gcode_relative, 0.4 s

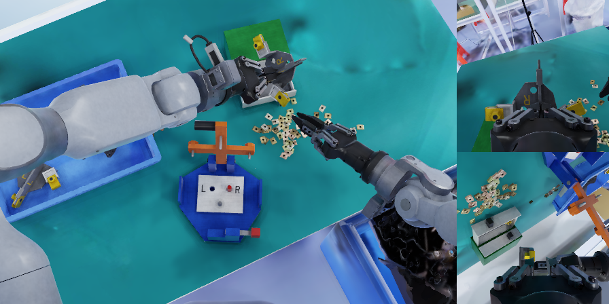R 513 -146 158, 65 73 -23, -50 63 59, 20. L 613 -109 155, 41 -70 -59, -91 -34 -23, 4. Camera 115 3 1254, 29 0 -96, -2 -100 0

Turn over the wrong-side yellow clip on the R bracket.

T1 G91 G1 X11.2 Y-1.8 Z-2.4 A-0.3 B0.8 C-4.0 S20.2
T2 G91 G1 X0.3 Y-0.6 Z0.7 A0.0 B0.0 C0.0 S0.0
